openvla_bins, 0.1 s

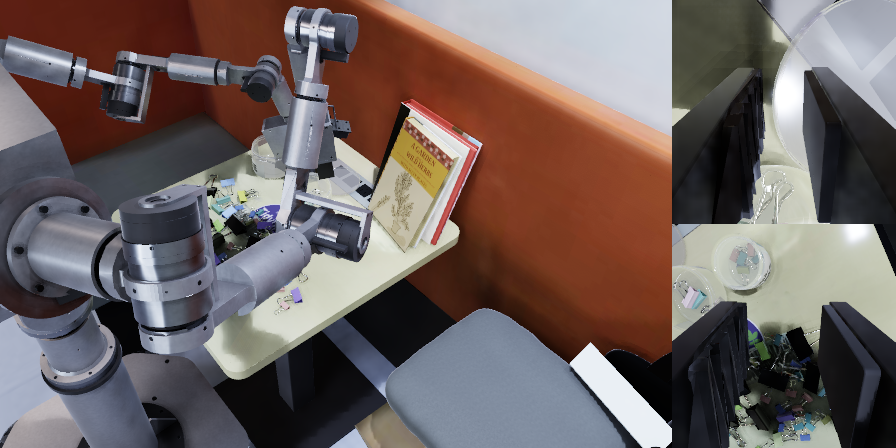R -21 -109 1098, 11 58 81, 15 79 -59, 30. L -46 -128 1455, 31 65 69, 95 -18 -26, 16. Camera 939, -1 -72 -69

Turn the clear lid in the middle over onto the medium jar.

128 128 128 128 128 128 105 127 128 129 128 128 128 54
